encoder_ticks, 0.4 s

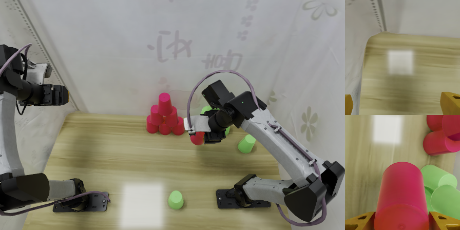R joints 32 69 69 -73 -8 -62, 192 -159 199, 18 28 -94, 97 9 21, 43. L joints 13 76 98 -84 7 11, 272 355 310, 49 0 -87, 2 -100 1, 74. Camera -155 -40 860, 54 -1 -84, -2 -100 0
2417,2831,2838,1219,1959,1337,43,2200,2913,3163,1095,2126,2171,74

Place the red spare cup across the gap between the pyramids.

2358,3085,3287,1035,1938,1642,42,2200,2913,3163,1095,2126,2171,75
